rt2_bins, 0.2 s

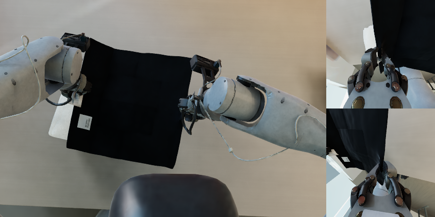R 372 -42 213, 7 40 -92, -14 -90 -40, 9. L 411 243 211, -1 0 -100, -15 -99 0, 9. Camera 189 7 1271, 17 1 -99, 5 -100 0

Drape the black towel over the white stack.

0 123 151 130 133 127 125 255 128 151 130 128 127 124 255
